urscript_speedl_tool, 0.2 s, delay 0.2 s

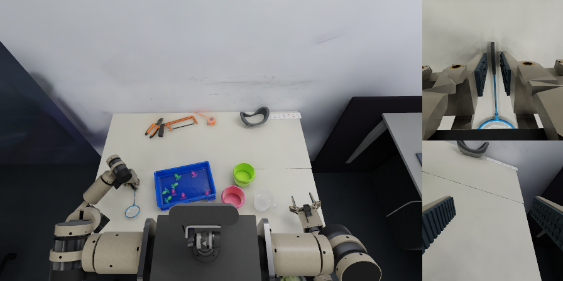R 416 1129 381, -1 35 94, 95 -28 11, 76. L -433 1224 465, 0 100 0, 100 0 9, 15. Camera 1241, -1 85 52, 100 2 0

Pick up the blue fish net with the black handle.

speedl(in_tool([0.000, 0.000, 0.000, 0.00, 0.00, 0.00]), a=5) # right
rq_move(0) # right
speedl(in_tool([0.000, 0.001, 0.001, 0.00, 0.00, 0.00]), a=5) # left
rq_move(204) # left
